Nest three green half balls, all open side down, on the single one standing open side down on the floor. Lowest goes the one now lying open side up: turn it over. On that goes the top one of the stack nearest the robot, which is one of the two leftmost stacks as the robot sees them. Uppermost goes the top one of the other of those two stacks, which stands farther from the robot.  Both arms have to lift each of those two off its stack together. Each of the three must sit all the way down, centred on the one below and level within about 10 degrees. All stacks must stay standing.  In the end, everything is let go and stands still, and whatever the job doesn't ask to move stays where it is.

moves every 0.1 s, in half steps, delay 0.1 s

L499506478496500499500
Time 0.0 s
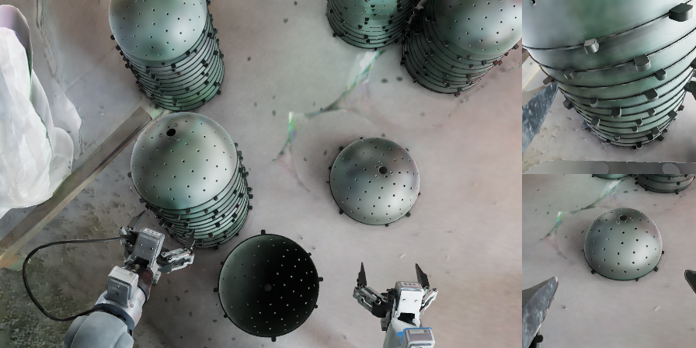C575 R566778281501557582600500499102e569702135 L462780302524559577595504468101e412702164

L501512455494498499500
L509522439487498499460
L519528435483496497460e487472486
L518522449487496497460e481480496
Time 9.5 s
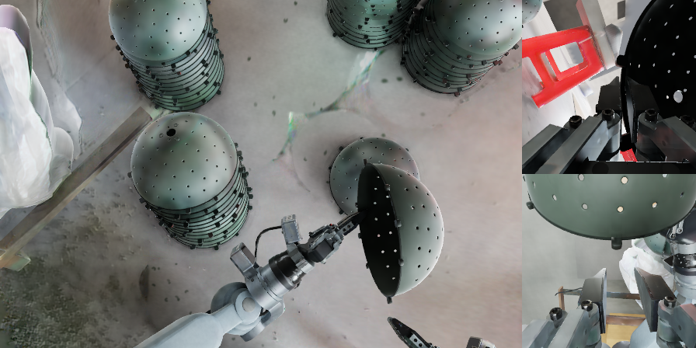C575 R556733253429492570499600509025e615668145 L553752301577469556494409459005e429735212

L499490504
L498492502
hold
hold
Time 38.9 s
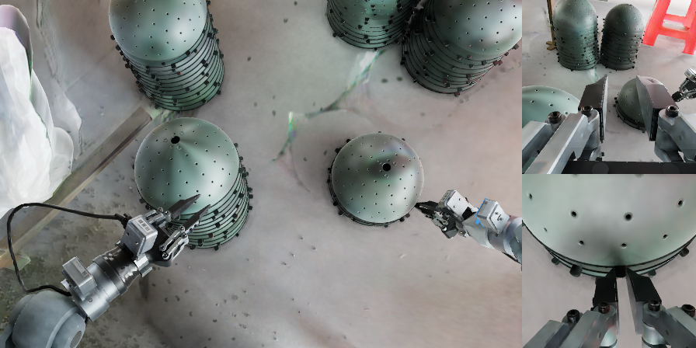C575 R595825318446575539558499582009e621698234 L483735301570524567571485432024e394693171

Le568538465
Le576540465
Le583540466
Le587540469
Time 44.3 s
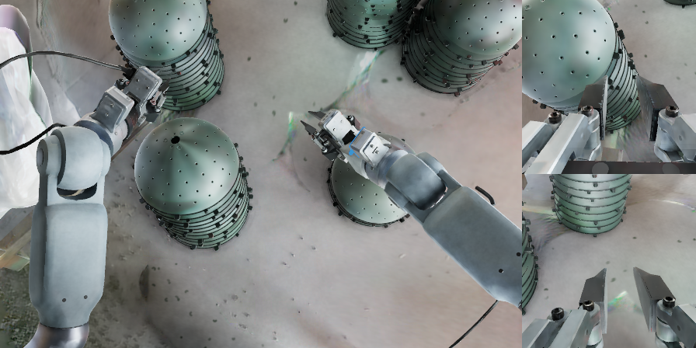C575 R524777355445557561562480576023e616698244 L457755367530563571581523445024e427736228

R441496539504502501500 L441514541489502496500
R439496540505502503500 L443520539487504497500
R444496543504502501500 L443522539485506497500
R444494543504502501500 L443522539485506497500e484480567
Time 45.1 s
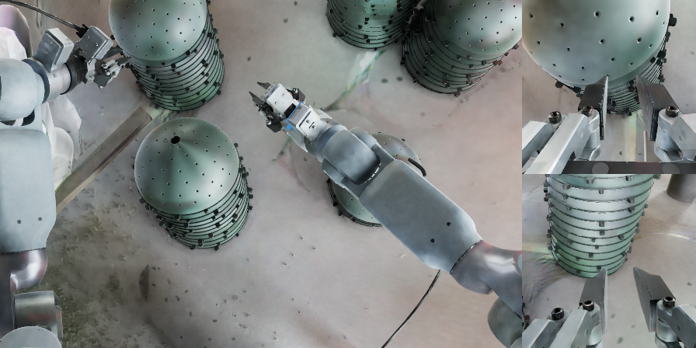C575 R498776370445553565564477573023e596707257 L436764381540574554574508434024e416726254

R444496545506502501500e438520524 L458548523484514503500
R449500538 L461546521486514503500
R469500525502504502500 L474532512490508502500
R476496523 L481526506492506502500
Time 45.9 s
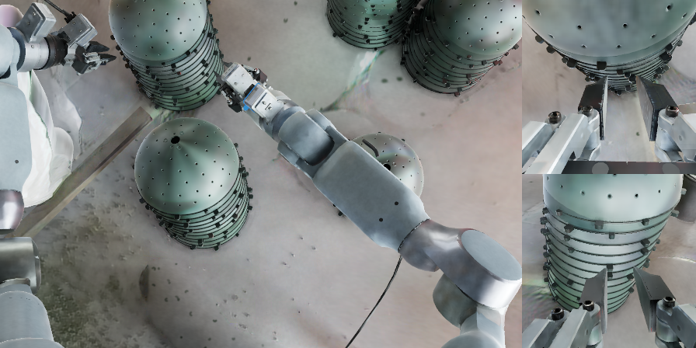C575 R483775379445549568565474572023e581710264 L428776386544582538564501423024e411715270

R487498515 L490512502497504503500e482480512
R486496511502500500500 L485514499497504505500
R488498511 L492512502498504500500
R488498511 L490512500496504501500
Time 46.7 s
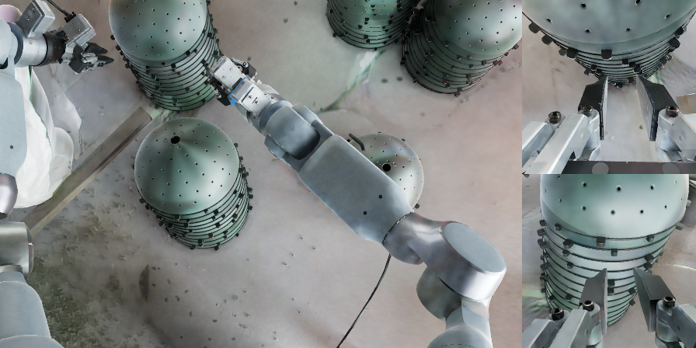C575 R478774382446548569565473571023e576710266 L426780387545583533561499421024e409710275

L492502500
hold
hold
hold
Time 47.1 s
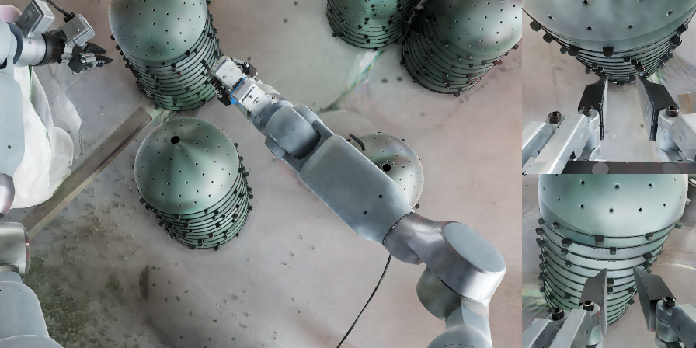C575 R478775383446548569566473570023e576710266 L425780387544583533561499421024e408710275

hold
hold
hold
hold
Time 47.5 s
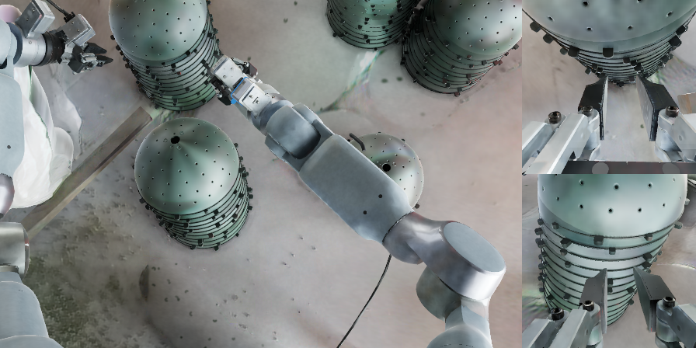C575 R478774383446548569565473570024e576710266 L425780387544584533561499421024e408710275

hold
L506504509498502500500
L510508518
L516508519
L513510512
L510508510496500501500
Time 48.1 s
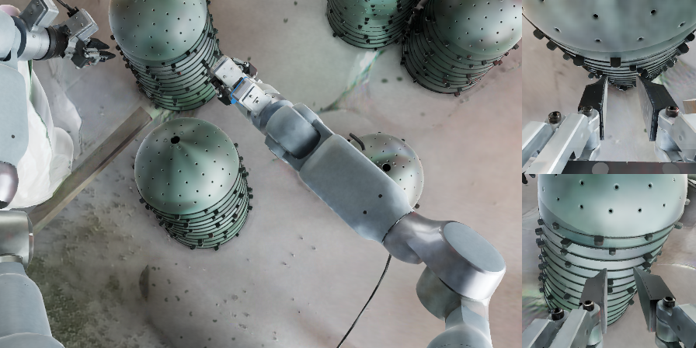C575 R478774383446548569565473570024e576710266 L426781390544584532560499420024e410707279

L510506510
L513504512
L510508508
L509506506e501484516
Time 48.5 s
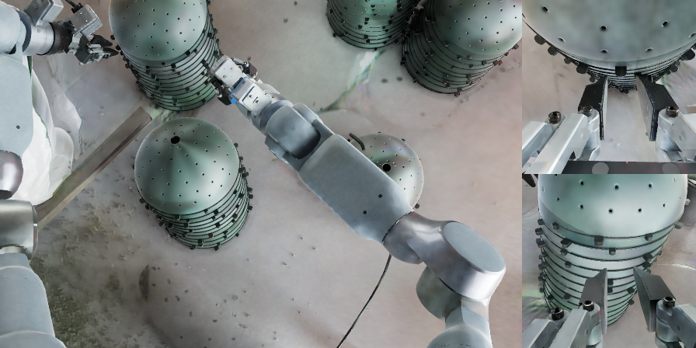C575 R478774383446548569565473570024e576710266 L427782392543585531560498420024e412705282

L509504506498502498500e499484515
L498506500498502502476
L498502500498500500476
L500502498498500500487
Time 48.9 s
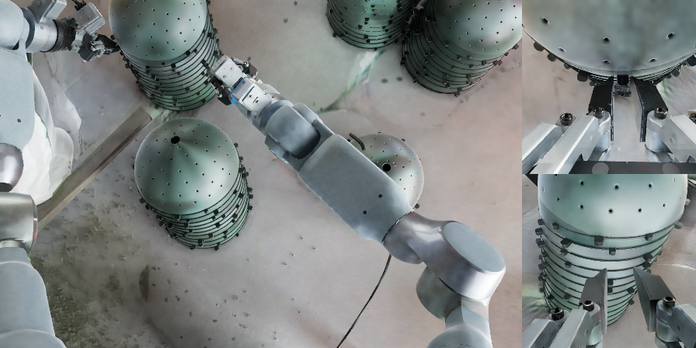C575 R478774383446548569565473570024e576710266 L429782394544585530560498420012e413703284

L500502498500500500491
L500504498500500500491
L500502498500500500491
hold
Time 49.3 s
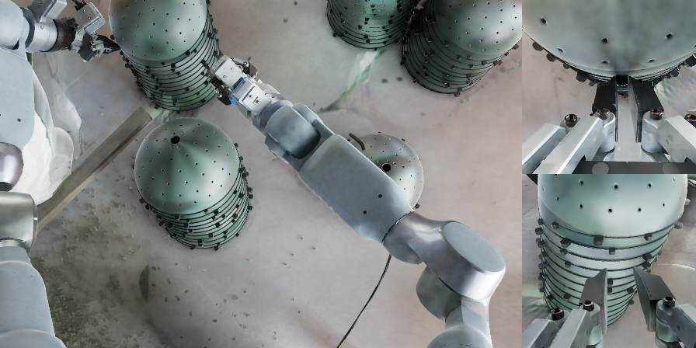C575 R478774383446548569565473570024e575710266 L429782394544584530560498420009e412704283

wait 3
R494498499499502504500 L503496493500494502491
R489496498498504509500 L504488489503490503491
R493498497497504507500 L505490493502494502491
R496498499499504506500 L505490493502496502491
R494496499499504506500 L506488491502494502491
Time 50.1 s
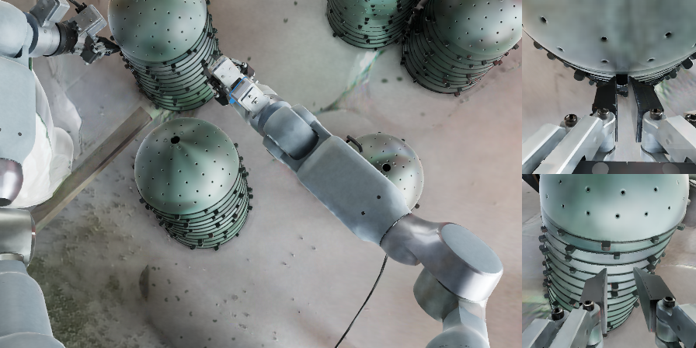C575 R477774382445547569568476570024e575711266 L429781392541585533564499423010e411708279

R491498498497504507500 L506488491504494501491
R491496498497504507500 L506488491504494501491
R493496497497504507500 L508488490502492502491
R495498497499504506500 L507490492502494502491
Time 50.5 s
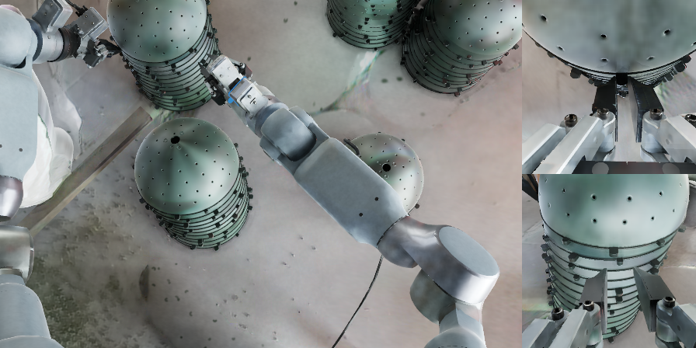C575 R475773382445545570571481568024e574711265 L430779390537585538569502428009e409712273

Re503496503 L505494497
Re504492507 L504498499
L504500499
L504500499
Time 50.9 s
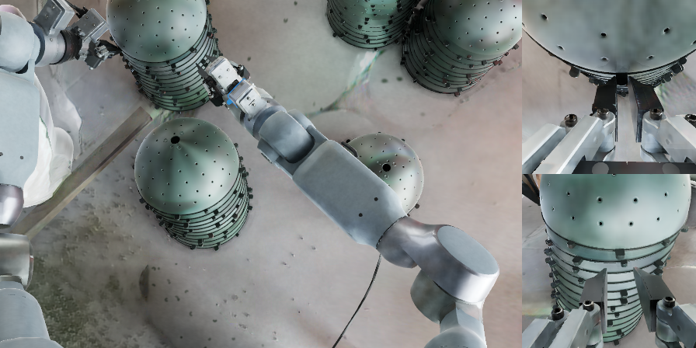C575 R474773382445544570572482568024e573711265 L430778390536585539570503428009e409713271

L504500499
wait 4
R490506512498498502500
R484512520497498505500
R485510524499498504500
R492508520
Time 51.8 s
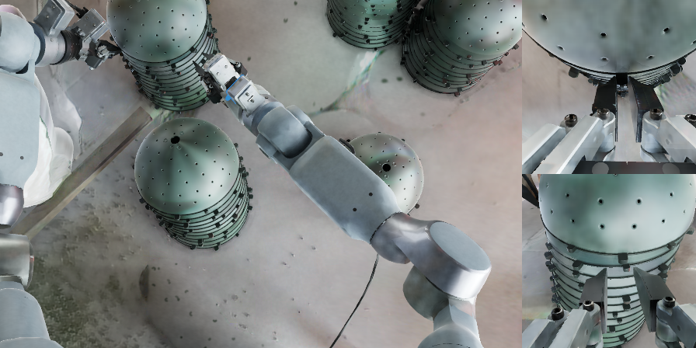C575 R471774384442543569571485569024e570711267 L430778390537585539570503428009e409713271

R496508517498500502500
R493504514
R493504514
R492504512498498502500
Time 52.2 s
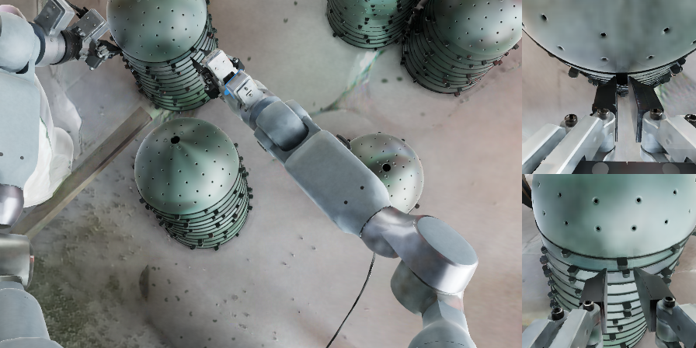C575 R470776387442543569571486569024e566710268 L430778390537585539570503428009e409713271

R494502509
R498502511
R496502509500500502500
R495502505500498502476
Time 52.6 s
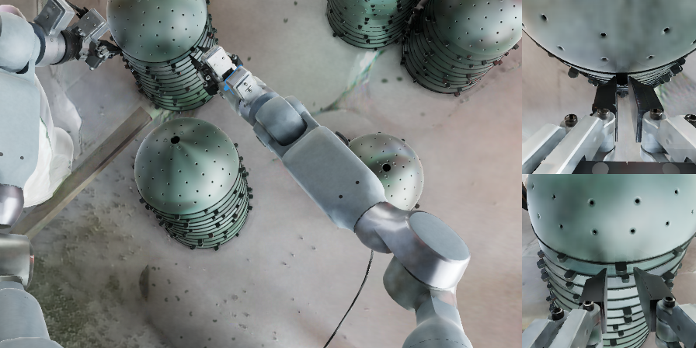C575 R469776388441542568571489569024e564709270 L430778390537585539570503428009e409713271

R503504503503498495476
R500502502501500496486
R498502498500500498491
R498502498500498500491
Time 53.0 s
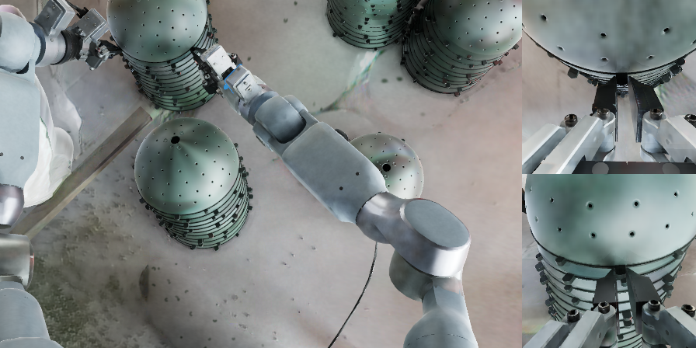C575 R469776389441542569571488569009e564705273 L431778390537585539570503428009e409713271

R498502498500498500491
hold
hold
hold
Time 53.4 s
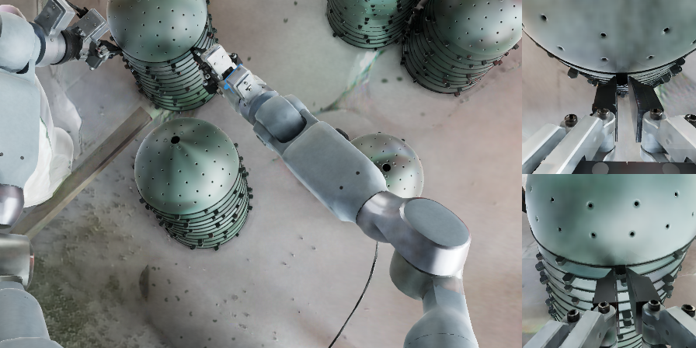C575 R469776389440542568571488569009e565704273 L431778390537585539570503428009e408712271

hold
R495486495500504500491 L496484501500504500491
R492470490500508500491 L492468502500508500491
R486444484500514502491 L489440504500514502491
R482424481501518504491 L486424509500518502491
R493404469501526506491 L502406510500528502491
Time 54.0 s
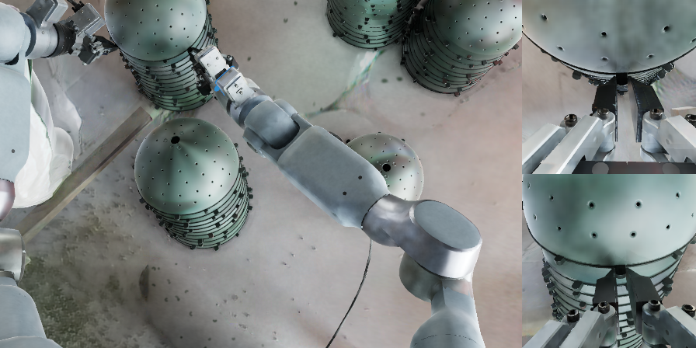C575 R468770387447544572576487564010e568705272 L429771389539585535564502423010e406709274

R509398457500532508491 L520400508499534504491
R529426455502530508491 L544428505501530504491
R545454460501524506491 L558458502500524502491e496464528
R550474459499522506491 L565478498498522502491e499468525
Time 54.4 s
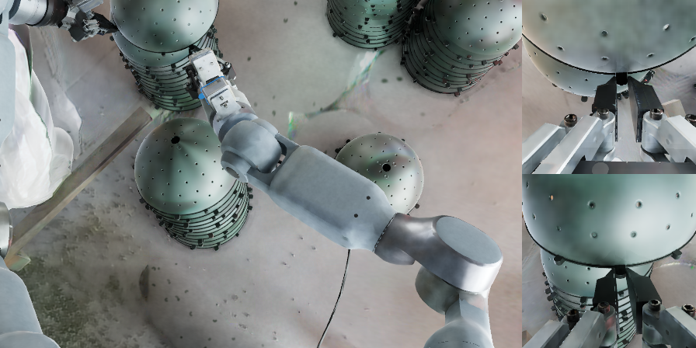C575 R473756379463542582588489546010e575708268 L436755390545586525546503411010e405700282

R547478463499520506491 L563482499501522504491
R550484467499518506491 L567490498501520504491
R554488468501518506491 L571492497501518504491
R535488480501512504491 L545492501502512502491e501480516
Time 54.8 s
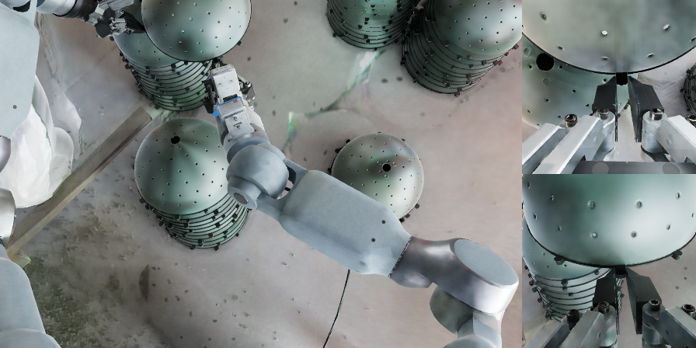C575 R486754371476543587595491531010e582713260 L452753388546587517530503405010e407696287

R537488480501514504491 L545492501502512502515e499474516
R549486473501518504491 L555492498501516504515
R560490473501520504491 L564492501500516502513
R562490474501520504491e516522458 L513486503500508502500
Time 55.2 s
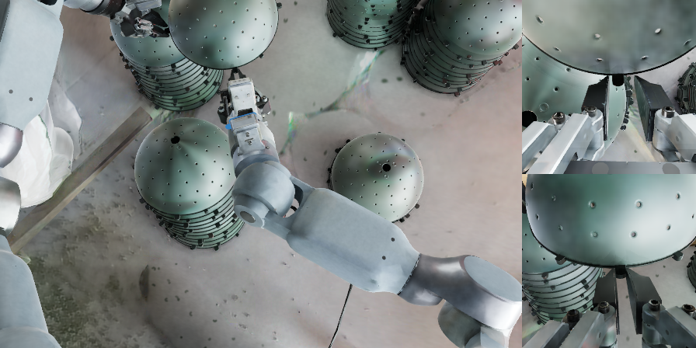C575 R496753366486542589598492520010e585716254 L464752386547587512519503402023e408693289

R564490472501522506491e515524456 L470482502e471470500
R560492475499520504491 L456482505e460468494
R560492475499520504491 L454478506
R566490476501522504491 L465470508
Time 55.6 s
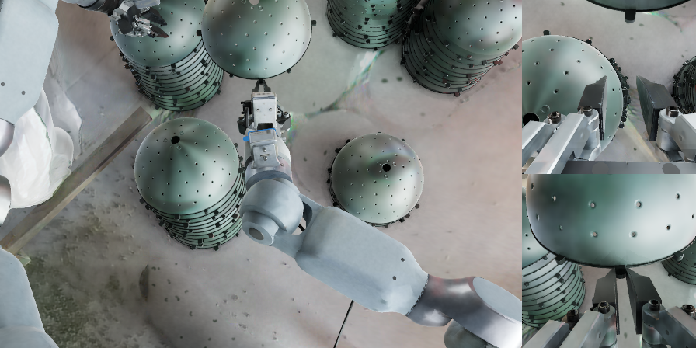C575 R508752360497543590600494506010e588720247 L459749385547588510518502402024e406689290

R559494477501518504491 L469468509
R558498475501518504491 L475472509e475468499
R566502472501522504491 L478474511e474464502
R556504476500520502491e497522460 L474480512
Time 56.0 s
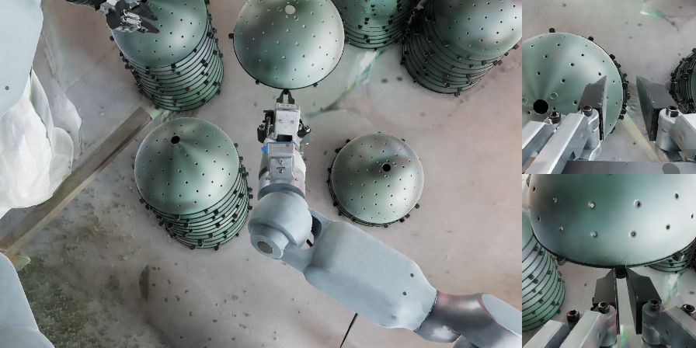C575 R520753354509543590600496492009e590722240 L455744386548587510518502402024e403685290

R551510473500520502491e492524455 L484490510
R558520467499522504491 L489494506
R553520470499520504491 L491496508e485478499
R551522471500520502491 L491496508e484474499
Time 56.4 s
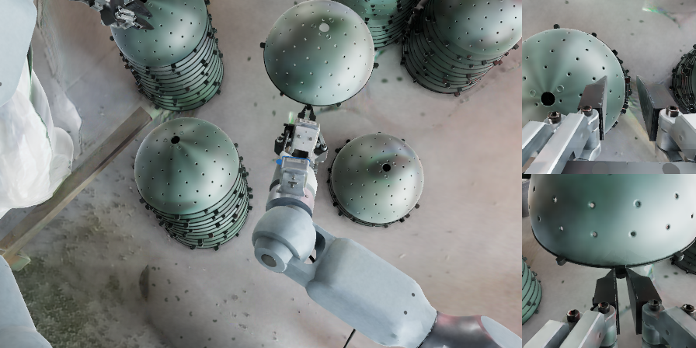C575 R530756348521544587598497478009e590726232 L456742386548587510518502402024e402682291

R550530465500520502491e484526446 L483498508
R546536466500518502491e481526441 L487498507
R541546465498518502491 L495498503
R541548465498518502491 L496502501
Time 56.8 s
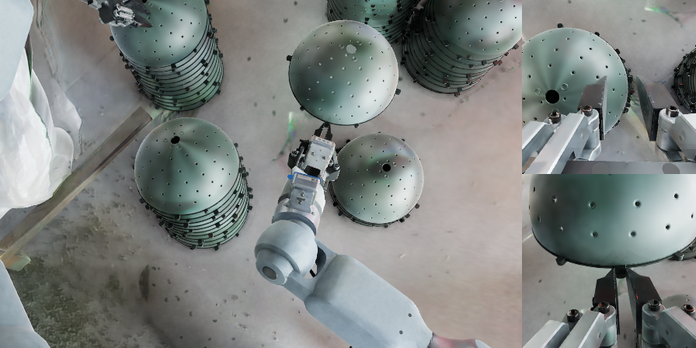C575 R537762342529544585595498468009e588729224 L454742387547588511518503402024e400680291

R540546465498516502491e479518449 L497500503e488476501
R535550464500516502491e474520444 Le486472501
R532560460498516502491 L492500502
R530560461498516500491
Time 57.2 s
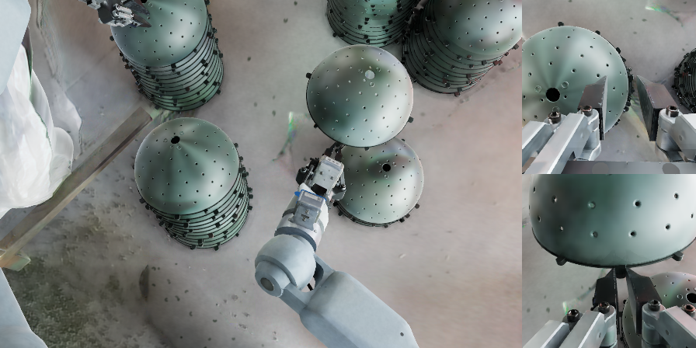C575 R543772335537544581591500458009e584733215 L453742387546588512519503402024e399677291

R531554465500516500491e472514457
R529558463500514502491e467514452
R529560461498514502491 Le490478500
R522536477498510500491 Le490476500
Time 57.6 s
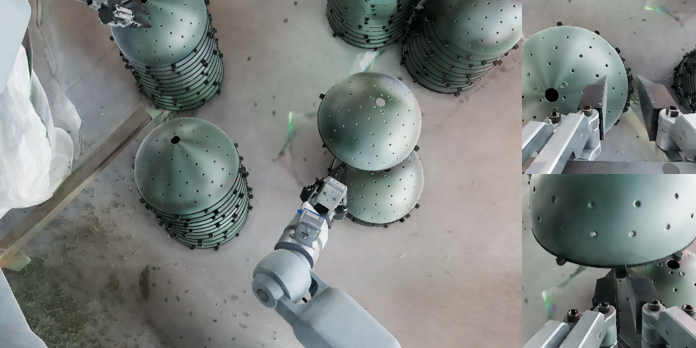C575 R549785327545545577586500449009e579735207 L454742387548587512519503402024e399676291

R517524484500508500491 L494502501
R519524486500508500491e481506478
R519528482498508500491e478506474
R517524484500508500491
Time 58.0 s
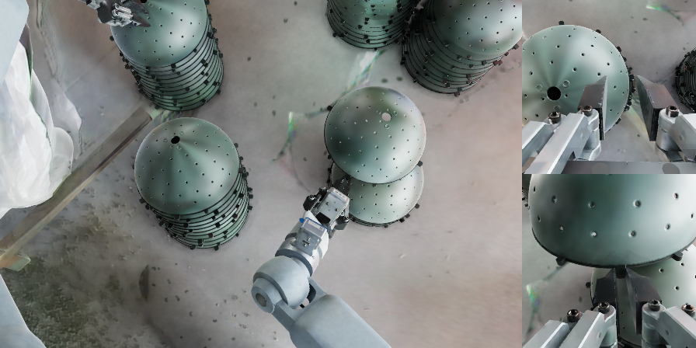C575 R550790323548546574584500446009e576736204 L453742387547588512519503402024e398674291

R516516488502506500491 Le492482500
R512512491 Le492480500
R511510494500504500491 L492500500
R513510495
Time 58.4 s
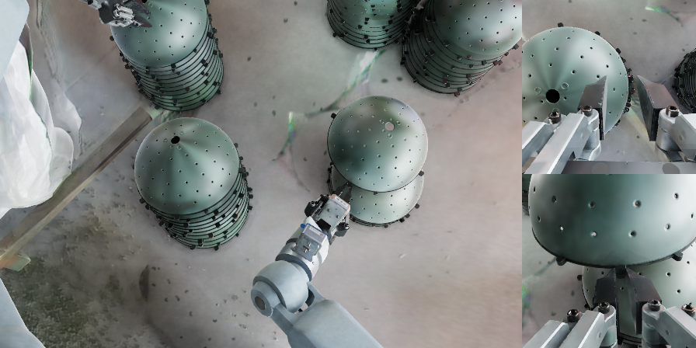C575 R552793322550546574583500444009e574736202 L453742387546588512518503402024e397672291

R513510493500506500491
R511508494e487502486
R509504496e489502488
R508502498 Le496488499
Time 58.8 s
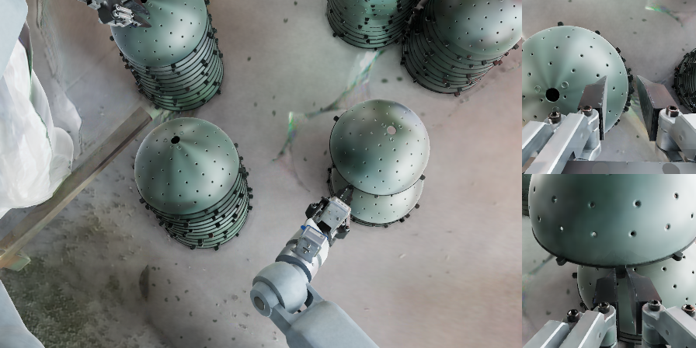C575 R552795320551546572582500442009e573737201 L453742387547588512519503402024e397672291

R508498500 Le496488501
R507498503
R507498503
R504498501
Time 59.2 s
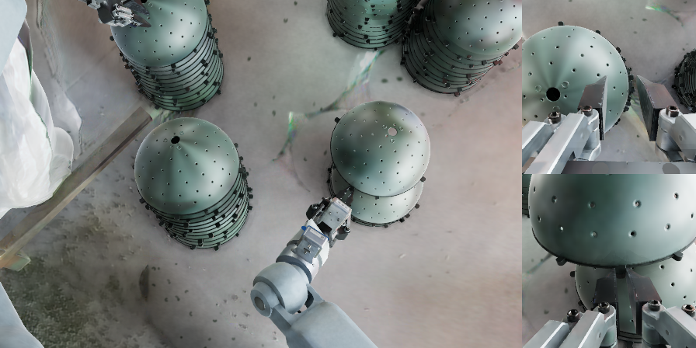C575 R553795320552546572581500442009e572737201 L453742387546588512519503402024e397671291

R504498501
hold
hold
hold
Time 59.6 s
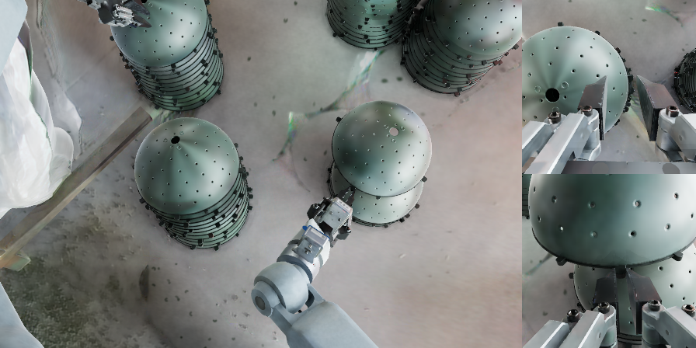C575 R553795320552546572581500442009e572737201 L453742387547588512519503402024e397670291

hold
R506526489502500498491
R509552476503500495491
R511570465499500494491
R507570468499498494491
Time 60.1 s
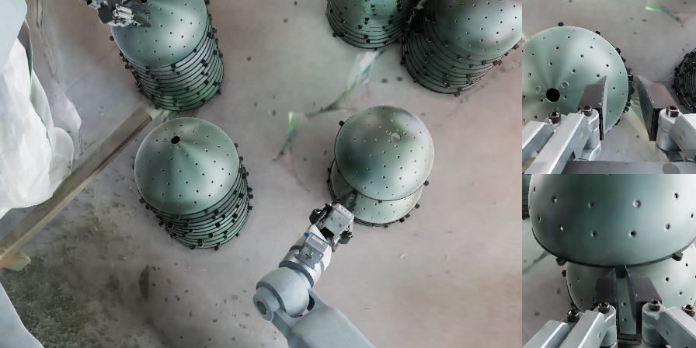C575 R555801318553543573581500441009e572737200 L453742387547588512519503402024e397670291

R505560476
R503552477
R501540484499500496491
R499534488
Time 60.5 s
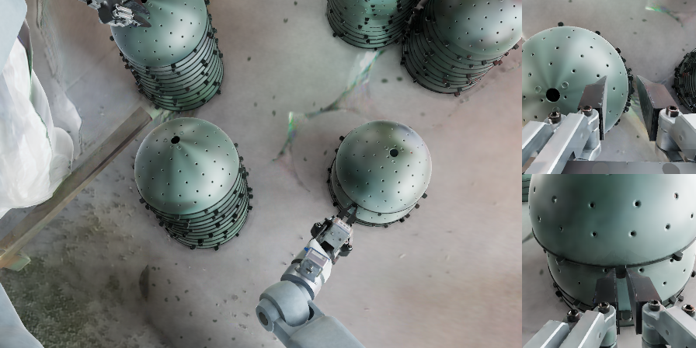C575 R557811314554542573581499441009e570737199 L453742387547588512519503402024e397670291

R498530492
R501522496
R500514498
R499514496e507500515
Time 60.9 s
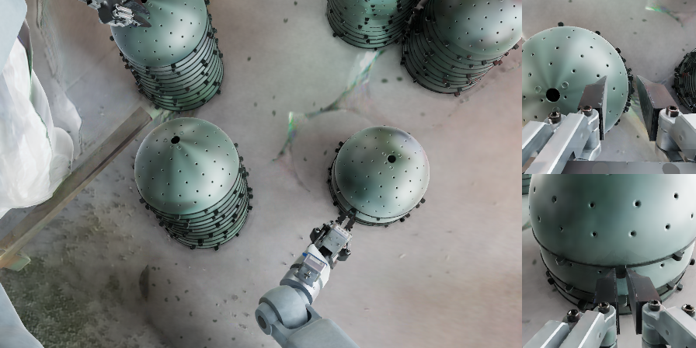C575 R557816313554541573581498441009e568737200 L453742387547588512519503402024e397670291

R500516498e508500517
R502516500
R503518495
R501514496
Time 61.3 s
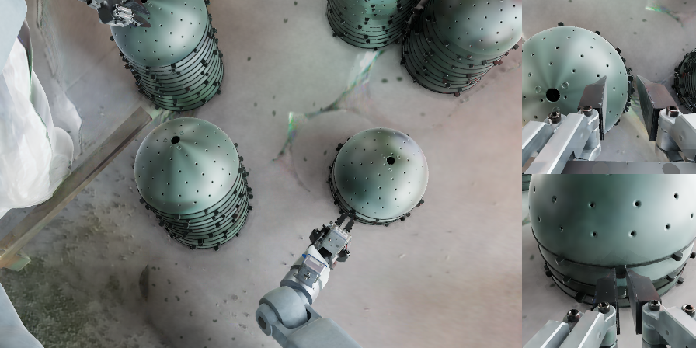C575 R557819312554541573581498441009e569737202 L453742387547588512519503402024e397670291

R500508498
R500506498
R500504498
hold
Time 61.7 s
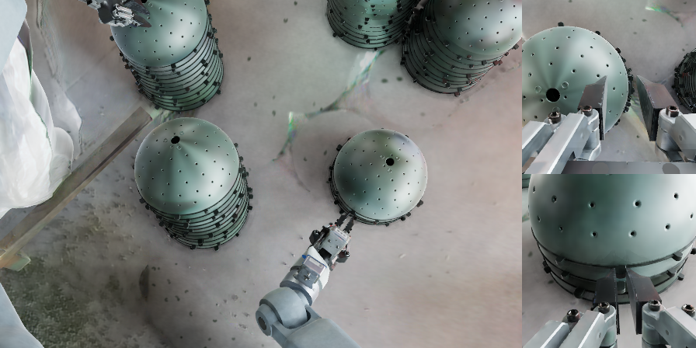C575 R557820312554541573581498442009e568737202 L453742387547588512519503402024e397670291

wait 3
R502502498498500500525
R502502498498500500525
R500500500500500500520
R498500500500500500506
hold
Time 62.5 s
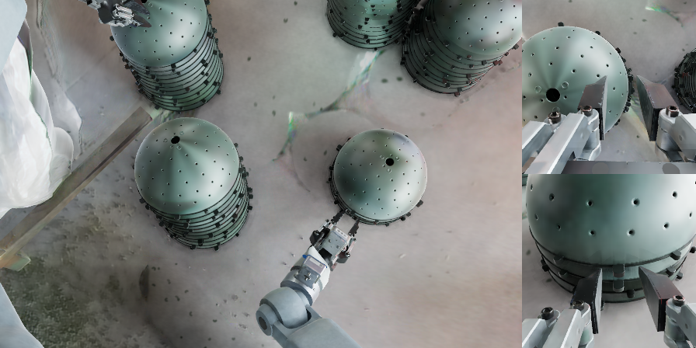C575 R557820312554542573581497441033e569737202 L453742387547588512519503402024e397670291

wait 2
R488490484
R477482468
R460470449
R456460440
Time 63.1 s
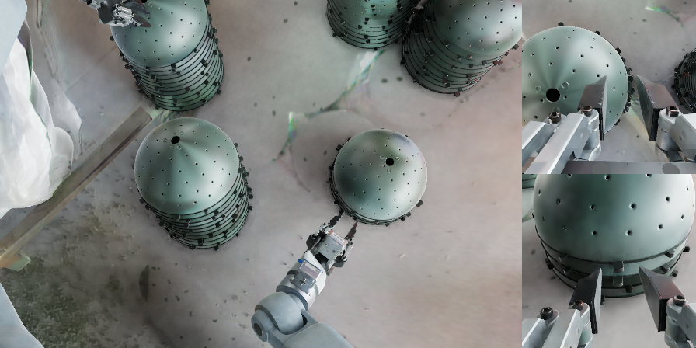C575 R554816307555541573581497441033e569737198 L453742387547588512519503402024e397670291

R452448439
R452440439
R470462464e488494453
R487490488e486498472
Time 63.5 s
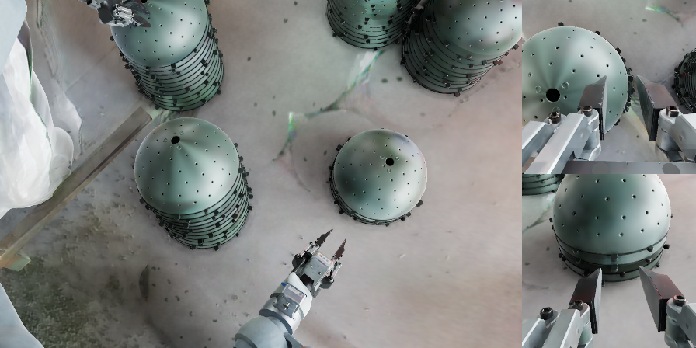C575 R545805297554541574582497442033e569736191 L453742387547588512519503402024e397670291

R503504495
hold
hold
hold
